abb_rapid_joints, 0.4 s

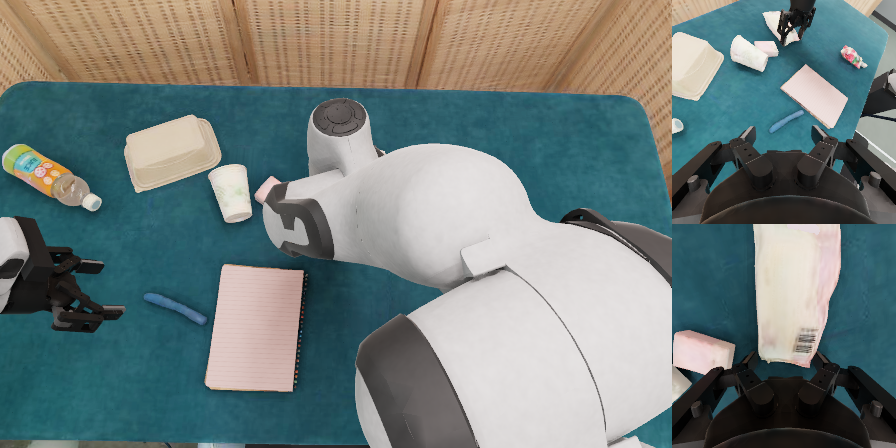R joints 27 30 -4 -122 5 152 -10, 523 -29 16, -1 0 -100, -26 -97 0, 85. L joints 3 -14 25 -162 -41 136 64, 338 316 138, 18 -52 -83, -78 -60 20, 85. Camera 172 -29 865, 37 0 -93, 3 -100 1
T_ROB_R: MoveAbsJ [27.2,30.2,-4.3,-122.2,4.7,151.8,-10.3], vmax, fine, tool0;
T_ROB_R: g_MoveTo 85.0;
T_ROB_L: MoveAbsJ [2.8,-14.4,24.8,-161.9,-41.1,135.9,64.3], vmax, fine, tool0;
T_ROB_L: g_MoveTo 84.9;

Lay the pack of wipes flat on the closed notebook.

T_ROB_R: MoveAbsJ [28.4,32.1,-6.2,-119.4,6.5,150.8,-2.4], vmax, fine, tool0;
T_ROB_L: g_MoveTo 85.0;
